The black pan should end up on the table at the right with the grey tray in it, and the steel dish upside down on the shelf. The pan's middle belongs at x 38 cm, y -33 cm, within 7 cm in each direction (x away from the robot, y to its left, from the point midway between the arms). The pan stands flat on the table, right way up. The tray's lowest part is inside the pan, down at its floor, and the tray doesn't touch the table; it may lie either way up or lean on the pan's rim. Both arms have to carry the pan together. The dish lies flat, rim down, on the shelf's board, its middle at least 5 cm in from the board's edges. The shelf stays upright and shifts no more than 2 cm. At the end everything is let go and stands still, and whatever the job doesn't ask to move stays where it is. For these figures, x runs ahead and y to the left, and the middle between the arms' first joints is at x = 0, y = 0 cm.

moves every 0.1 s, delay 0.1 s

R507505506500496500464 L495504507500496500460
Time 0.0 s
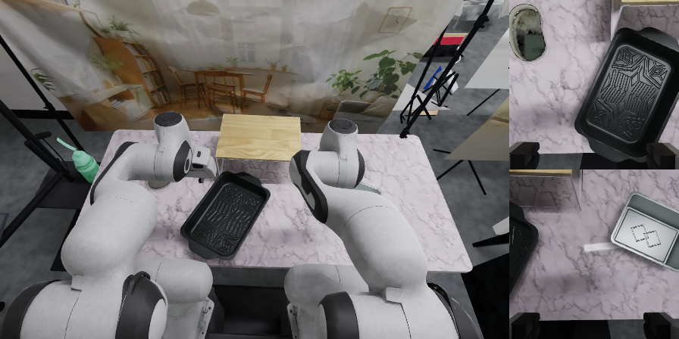C556 R552710374500600499600500495078e545623259 L440707380497600501600503492078e434623265

R513510512500492501464 L490509514500492500460
R527521522499484501479 L480517527500483500473
R539531531498477501500 L471526538499477500495
R551543542496471501509 L462536550498470499511
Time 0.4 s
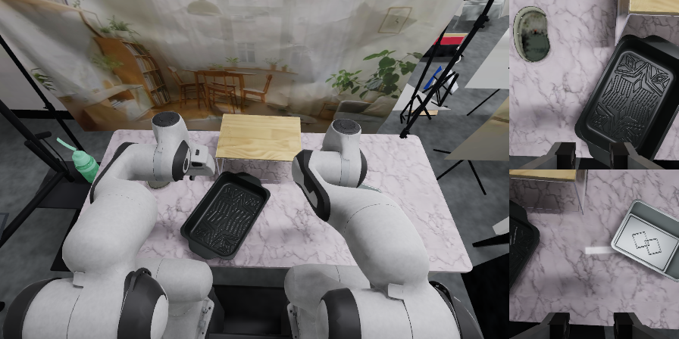C556 R555711376499600502600501504038e546622262 L438708383498600504600502500030e435622268

R557549550495468501500 L457542559496467499500
R561554555494466500500 L455546565496465499500
R562558558494465500500 L455548568495464499500
R559559557494465499500 L455549569496464499500
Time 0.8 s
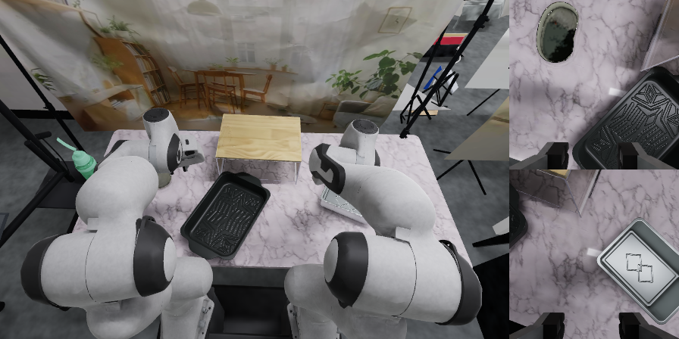C556 R573723388496600501592503538041e551618285 L425718400498600504594500535035e436617290

R555560556494466500500 L455549568496463499500
R550560555495467501500 L455549567497463499500
R549560555496467502500 L455549567498464499500
R546557551497470502500 L455550566498464499500
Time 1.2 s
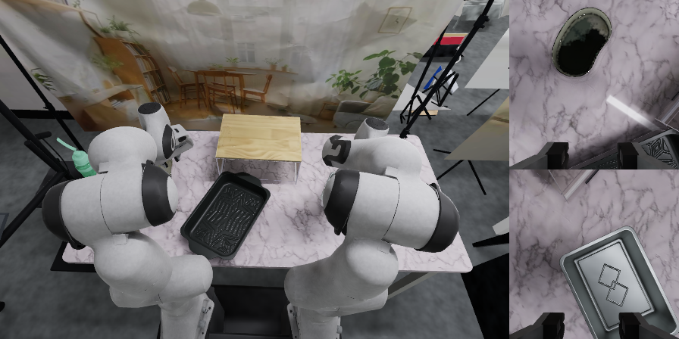C556 R588736400496600497577505564041e554619309 L415729416498600502578500563035e433618313

R545554547497473502500 L455551566498464499500
R540547539497478501500 L456552566498463499500
R534540533498481502500 L456554567499463498500
R524531526499486502500 L457555568500463498500
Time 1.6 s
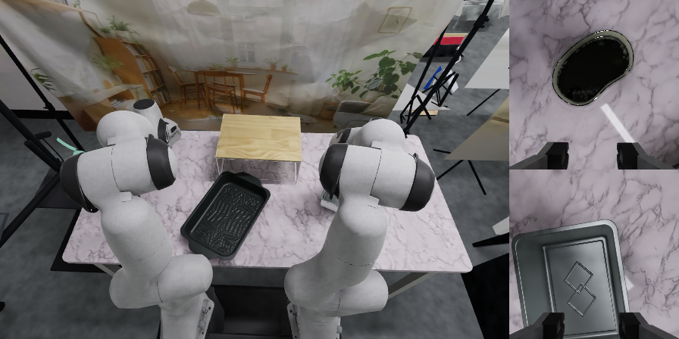C556 R601750411497600493557507582041e557627331 L403741433498600500551501586035e428626335

R516524521499489503500 L456557568500463498500
R510517515500493502500 L459554563500466499500
R506512511500495503500 L461551559499469499500
R503509507500497503500 L468543549499474498500
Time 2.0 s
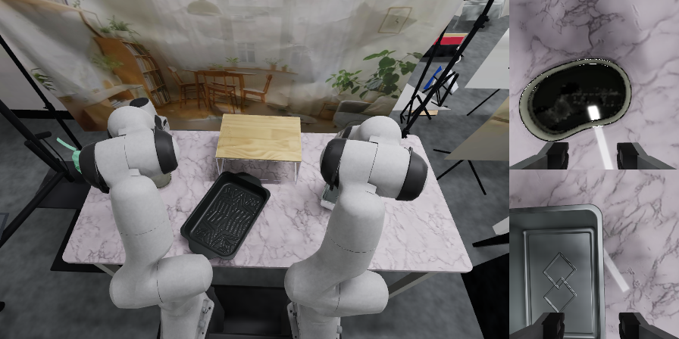C556 R606756416498600492548508587041e560632339 L391754450499600501518499598035e423640353

R502507505500498503500 L474535542499477498500
R501507503 L481526532499483498500
R501507503 L485520525499486498500
R501507502 L490514517499490498500
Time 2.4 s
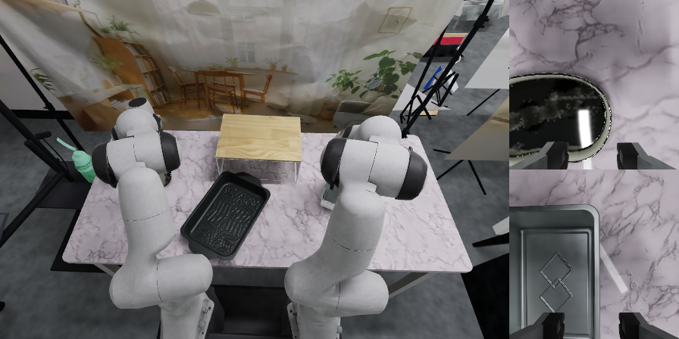C556 R607756417497600493546508588041e560633340 L384764461499600501498499600035e421653364

R501506502 L493511512499493498500
R500504501 L496508507499495498500
L497507504498496498500
L498507503498496498500
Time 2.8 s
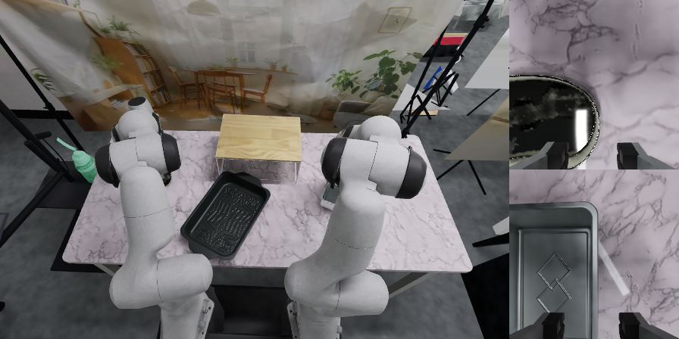C556 R607758417496600492546509589041e561634341 L383765464499600501493499600035e420657366

R499497499 L499507502499497499500
R500497499 L499507502499497499500
R500497499 L499507502
R500498499 L499505502
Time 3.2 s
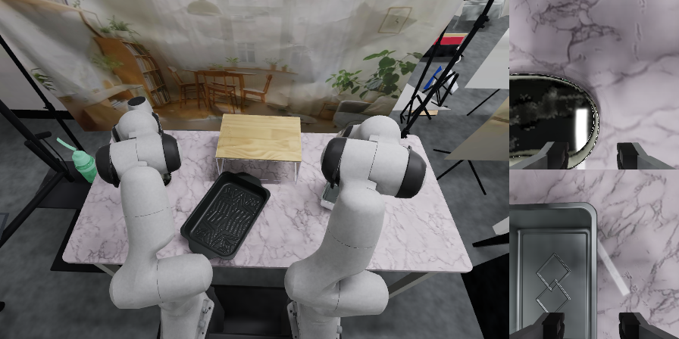C556 R607758417496600492546509589041e561635341 L382766464499600501492499600035e420657366

R500498498 L499503502
R499498498
R499498498
R499498498 L500498499
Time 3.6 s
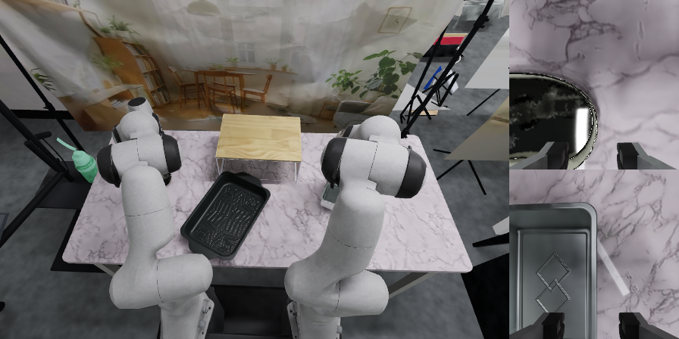C556 R607758417496600492546509589041e561635341 L382767465500600500490500600035e419659367

R500498498 L500498499
R499498498 L500498498
R499498498 L501498498
R499498498 L501499498
R500498498 L501499498
R500499498 L501499498
R500500498 L501499498
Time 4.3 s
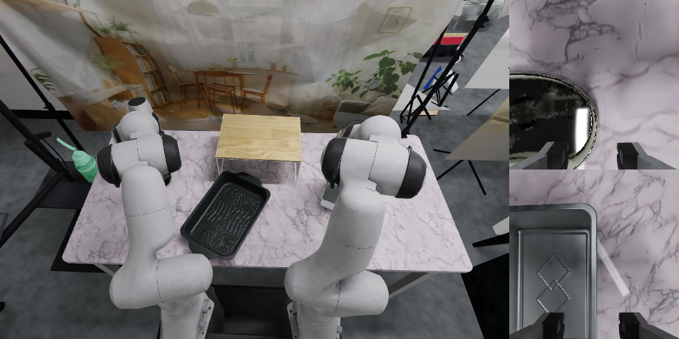C556 R607758418496600492546509589041e561634341 L382767465500600500490500600035e419659367

R500500498 L501499498
R500501498 L501499498
R500501498 L501499498
L501499498
L501499498
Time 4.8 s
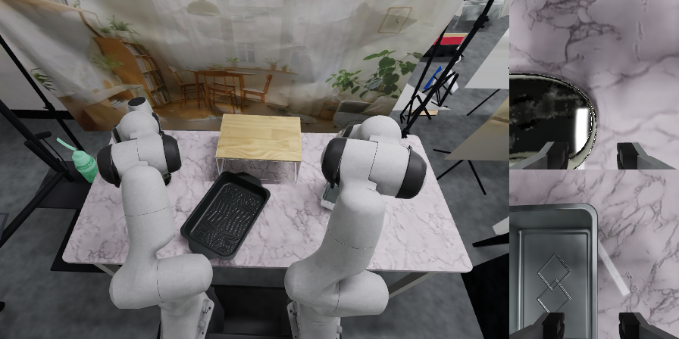C556 R607758417495600492546509589041e561634341 L382767465500600500490500600035e419659367

L501499498
L501498499
hold
hold
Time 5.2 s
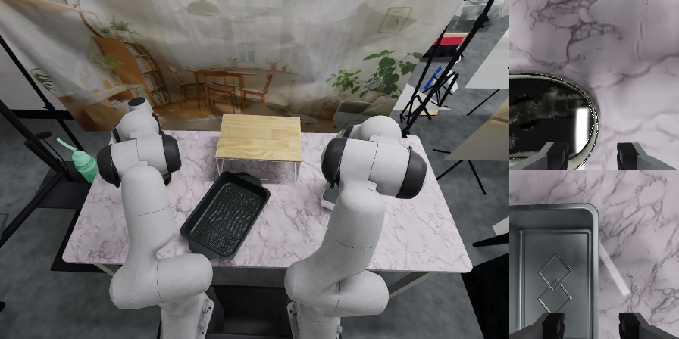C556 R607758417495600492546509588041e561634341 L382767465500600500490500600035e419659367

hold
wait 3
R500508500 L500509501
R500515499 L500516501
R501525498 L500526501
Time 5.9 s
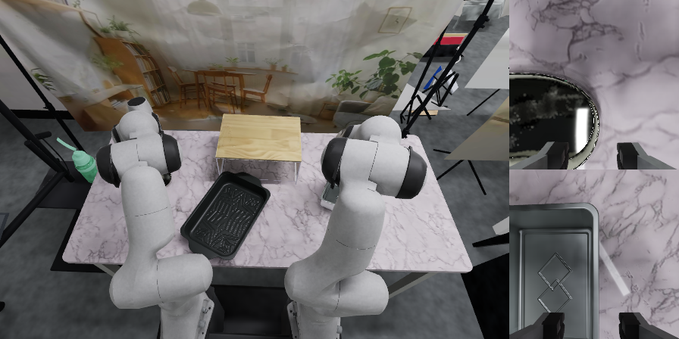C556 R607758417496600492546509588041e561634341 L382767464500600500490500600035e419659367

R501532499 L500533503
R501529502 L499530505
R501531504 L498530507
R501529505 L497527508
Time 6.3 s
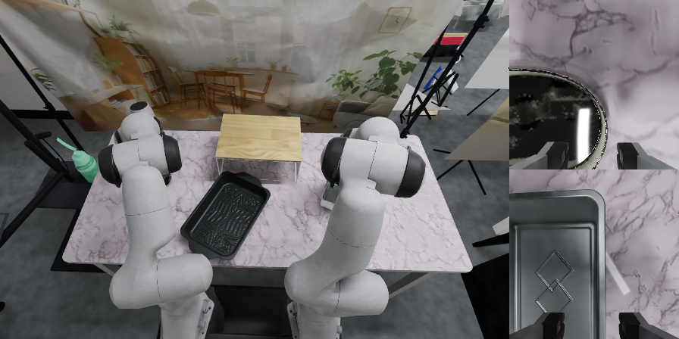C556 R607763415496600492546509588041e561635342 L383773463500600498490502600035e419661368

R502528506 L497524509
R502524506 L496520510
R502522506 L496518511
R502520507 L496517512
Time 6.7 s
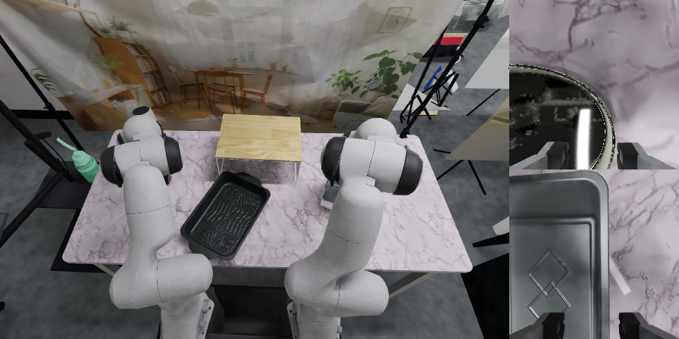C556 R607768414497600492547509588041e562638345 L383778462500600498490502599035e419663369

R502519507 L496517512
R502518508 L496516512
R502517508 L496516511
R501517508 L496515511
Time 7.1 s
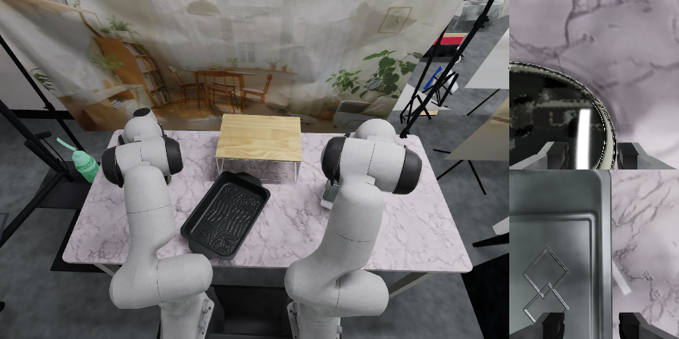C556 R607771414497600492547509588041e563639346 L383780462500600498490502599035e419665370

R501515508500499501489 L496513511502501500495
R501514509500499501489 L495511511502501500495
R502512509501499501488 L495510511502501500490
R502512509 L495509511502501500495
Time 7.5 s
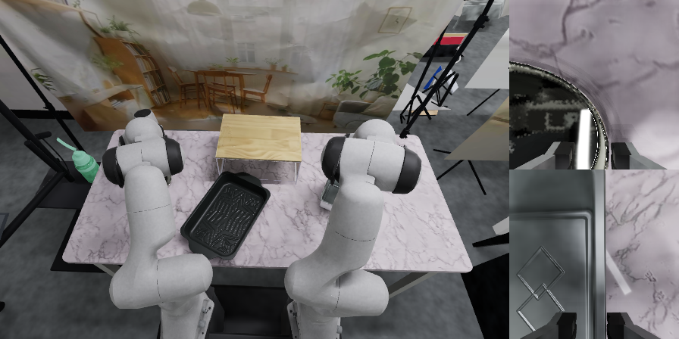C556 R607772413497600492547509588025e563640347 L383782462500600498490502599026e419666371

R502511509501499501487 L495509510502501500487
R501511508 L495509510
R502511508500499501490 L496509509502501500490
R502509508 L497508507
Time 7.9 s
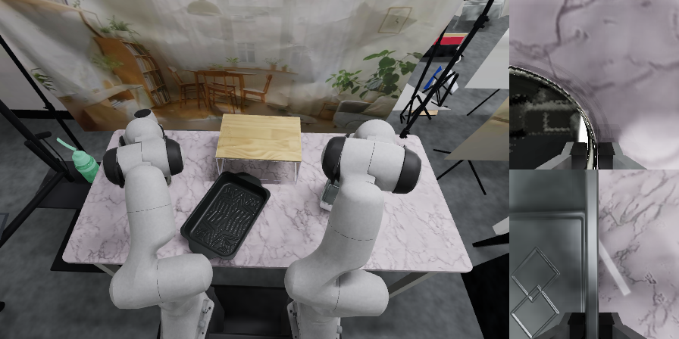C556 R607773414496600492546509588010e563640347 L383782464500600499490501600009e419667371

R502506506500500500489 L498506504501501500489
R501502504 L500505501501501500493
L501505499500501500493
L501505499500501500493
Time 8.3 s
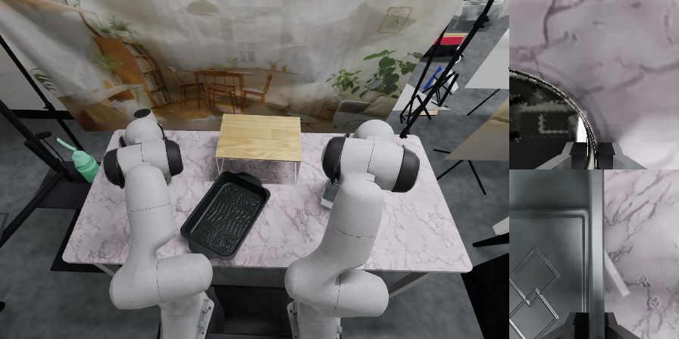C556 R608775416496600493546508589003e564642349 L382783465500600500490500600007e418669371

R499500498 L501505499
R499500498 L501505499
R499500498 L501505499
R499500498 L501505499
R499500498 L501505499
R499500498 L501505499
R499490498 L501493499
R499480498 L501481499
R498464497 L501461498
R498448497 L501442498
R493440493500503499497 L505428495501502498493
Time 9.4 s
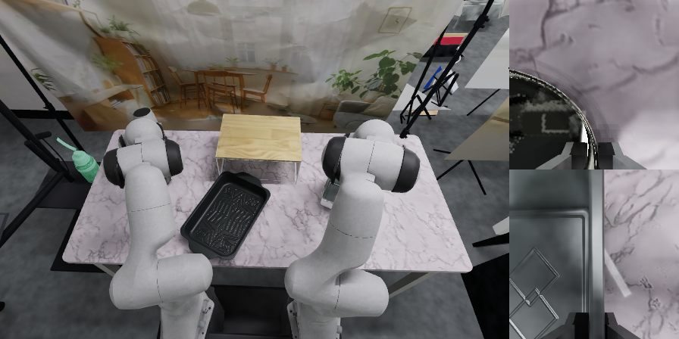C556 R607774416495600492546510588003e564641348 L382781467500600501491499600007e418668371

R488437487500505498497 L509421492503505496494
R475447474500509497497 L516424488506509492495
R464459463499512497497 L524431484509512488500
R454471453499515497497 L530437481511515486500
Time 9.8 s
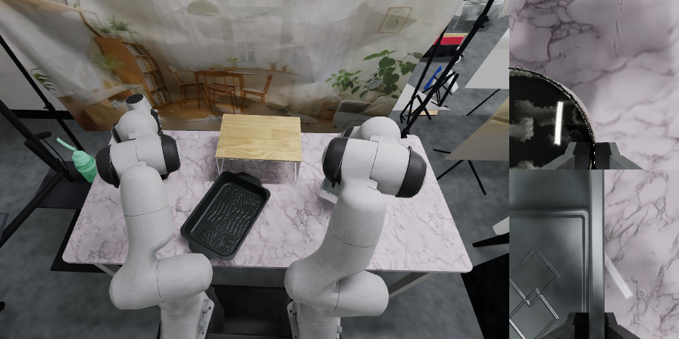C556 R604761416493599493551510586003e561635341 L383762470504600507496493600002e418658366

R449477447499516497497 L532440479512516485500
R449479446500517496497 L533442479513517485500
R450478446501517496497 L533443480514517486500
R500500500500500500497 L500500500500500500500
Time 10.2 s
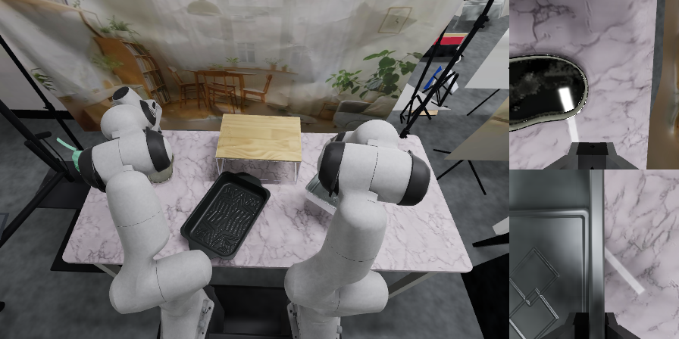C556 R590758405491599492565512575003e557628333 L391745470522596519509478597000e415648359

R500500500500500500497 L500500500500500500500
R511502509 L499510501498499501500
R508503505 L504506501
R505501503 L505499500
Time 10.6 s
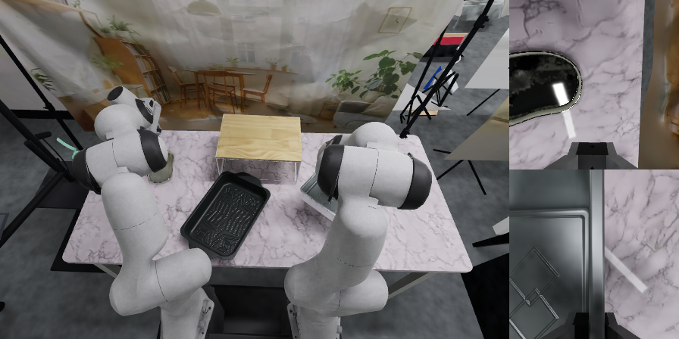C556 R587758403491599492567512574003e555626330 L390744470525594522510475596000e414646357

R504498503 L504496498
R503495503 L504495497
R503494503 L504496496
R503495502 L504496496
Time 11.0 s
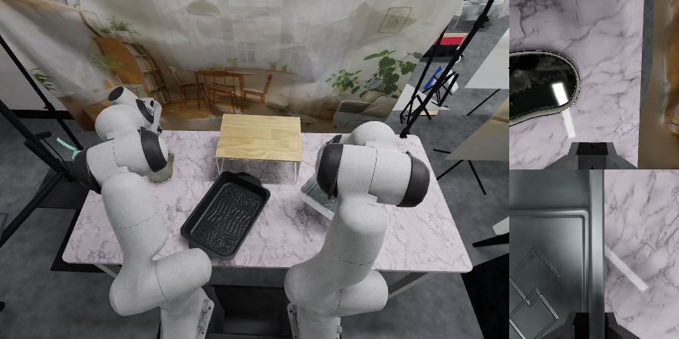C556 R587759404491599491567513574003e555627331 L391744471525594522511475596000e414647357

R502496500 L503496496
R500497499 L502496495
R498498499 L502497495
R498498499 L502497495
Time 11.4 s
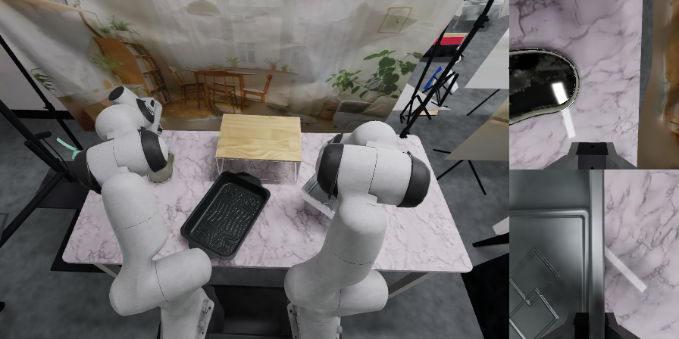C556 R588758404491599491566512574003e555627331 L391744471525594522511474596000e414647357

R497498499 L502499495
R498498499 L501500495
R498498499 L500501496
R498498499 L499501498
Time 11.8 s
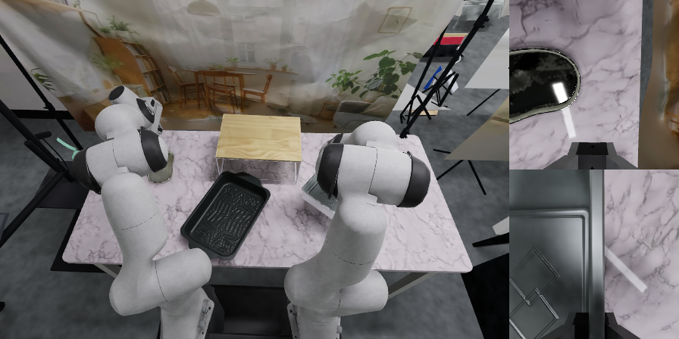C556 R588758404491599491566513574003e555627331 L392743470525594522511475596000e414646357

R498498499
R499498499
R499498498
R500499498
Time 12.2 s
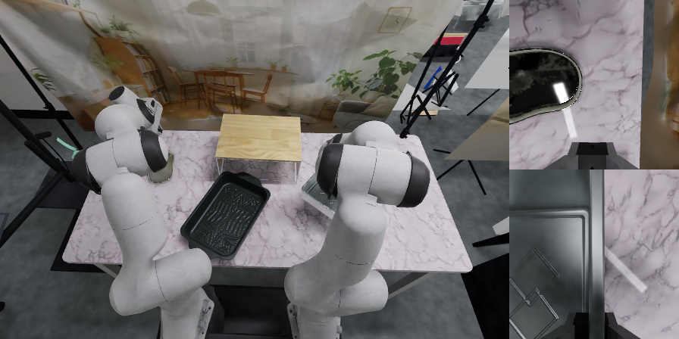C556 R588758404491599491566512574003e555627331 L392743470525594521512475596000e414646356

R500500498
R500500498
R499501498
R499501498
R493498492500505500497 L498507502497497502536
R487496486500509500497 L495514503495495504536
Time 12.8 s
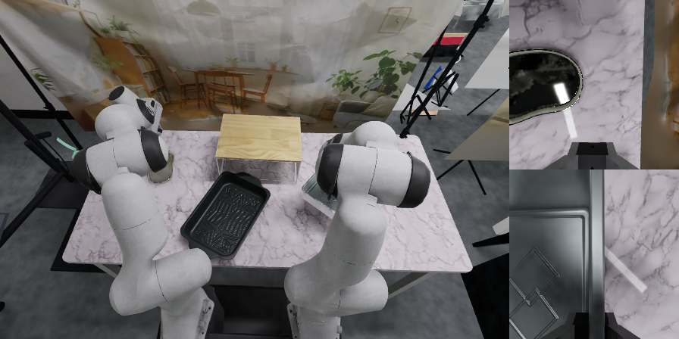C556 R588757404491599491566513574003e555626330 L391744469525595521512476596003e415646357

R478491477500516499497 L491529505491492508529
R471487470501521499497 L488542508488490511507
R464485467501524498497 L485553511486488512500
R461484466502525498497 L484558515485487513500
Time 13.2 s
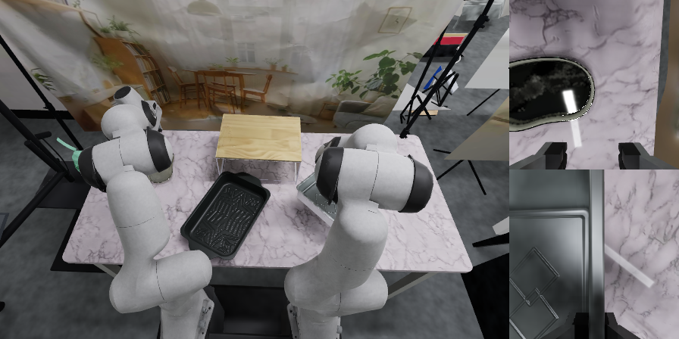C556 R580756398489599491578514561003e553623324 L389751468513598512505488599034e417650360

R458486469502524497497 L485553516488489511500
R457488472502522497497 L486545516490491510500
R454491477502521497497 L489532514494494507500
R451493482501519496497 L491521512496496504500
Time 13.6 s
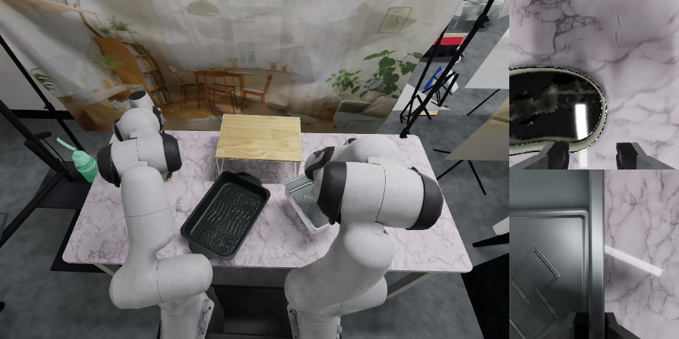C556 R568753390487599494589514543003e551620314 L386763469502600501496499600034e420659367

R448494486501518496497 L493512510498497502500
R446496489501518496497 L495507508
R452496492502516496497 L496505507
R459497494502514497497 L497506506
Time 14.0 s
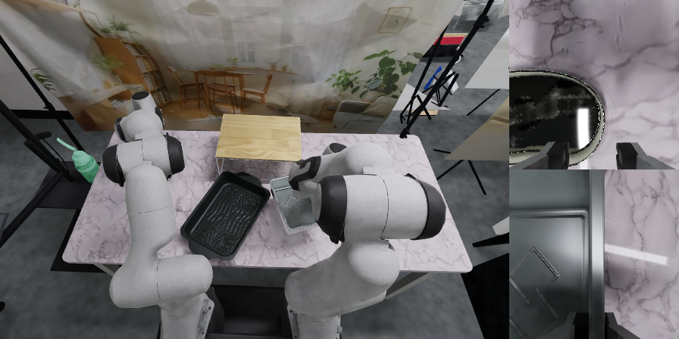C556 R552752386487599495596514525003e549618307 L384765471500600499494501600034e421663369

R471497496503510497497 L498507505
R480497498503508498497 L498508504
R490497501503506498497 L499507503
R495497502502504499497 L499504502
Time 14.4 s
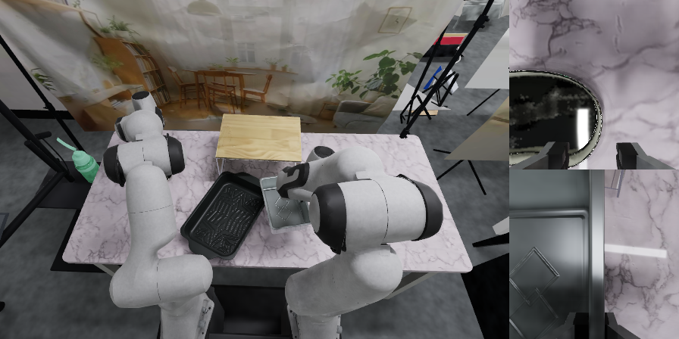C556 R542752384489599496598512516003e547617305 L384766472499600499493501600034e421664370

R498497503502503499497 L499501502
R498497504502502499497 L499498501
R498498504 L499497500
R498498504 L499497499
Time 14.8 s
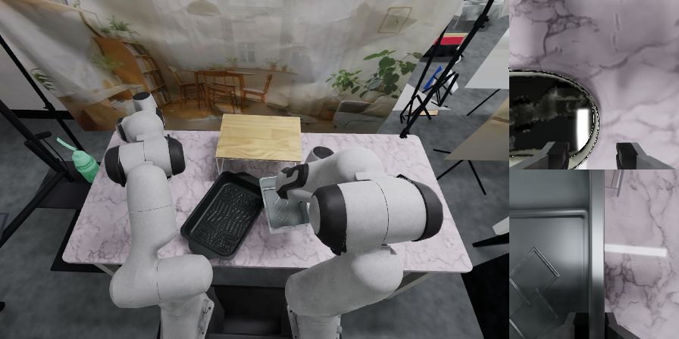C556 R542752384489599496598512514003e547617305 L384767473499600499493501600034e420666371

R499498503 L500498498
R499498502 L500499498
L500499498
R502499500 L501499498
